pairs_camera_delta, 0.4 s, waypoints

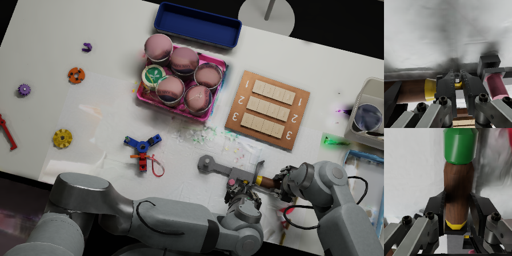R 222 156 1296, -24 13 96, -31 93 -21, 28. L 144 159 1297, 15 -25 96, -95 -31 6, 8. Camera 1317, 0 -22 -97

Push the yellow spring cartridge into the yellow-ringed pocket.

R: position x=+0 y=+0 z=+0 rotation rx=+0.1 ry=+0.1 rz=+0.0 grip=-28 | L: position x=+0 y=+0 z=+0 rotation rx=+0.1 ry=+0.1 rz=-0.1 grip=+15
